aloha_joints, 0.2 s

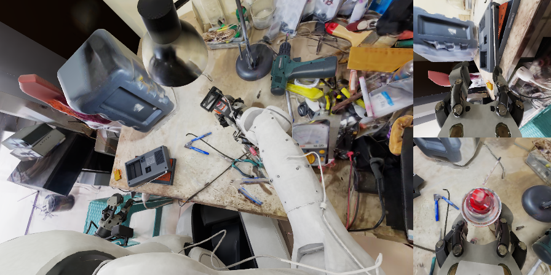R joints -104 -47 95 -98 -56 -31 16, 409 -312 106, 71 49 -51, 57 -82 0, 57. L joints 76 -25 1 -111 146 41 -34, 220 166 104, 78 -54 -30, -36 -1 -93, 49. Camera 92 -425 723, 34 29 -90, -26 -89 -38
[1.327, -0.444, 0.015, -1.931, 2.546, 0.714, -0.601, 0.41, -1.809, -0.814, 1.653, -1.719, -0.983, -0.540, 0.287, 0.47]

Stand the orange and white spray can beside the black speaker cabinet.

[1.327, -0.444, 0.015, -1.931, 2.546, 0.714, -0.601, 0.41, -1.737, -0.879, 1.579, -1.746, -1.014, -0.451, 0.344, 0.13]
